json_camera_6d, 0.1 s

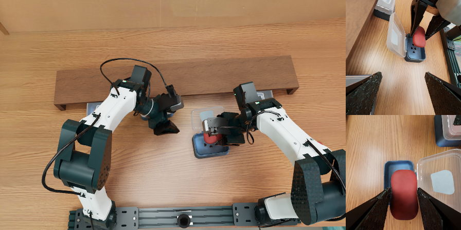R 151 70 858, -46 35 81, -11 -93 34, 50. L 4 18 855, 73 36 58, 12 77 -63, 81. Camera 903, -1 -35 -94
{"right": {"position": [0.151, 0.070, 0.858], "rotation": [-0.880, -0.068, -0.470, -0.110, -0.933, 0.342], "gripper": 0.050}, "left": {"position": [0.004, 0.018, 0.855], "rotation": [0.677, -0.530, -0.511, 0.123, 0.766, -0.631], "gripper": 0.081}}

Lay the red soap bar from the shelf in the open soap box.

{"right": {"position": [0.141, 0.088, 0.866], "rotation": [-0.851, -0.079, -0.519, -0.144, -0.915, 0.376], "gripper": 0.046}, "left": {"position": [0.004, 0.018, 0.855], "rotation": [0.677, -0.530, -0.511, 0.123, 0.766, -0.631], "gripper": 0.081}}
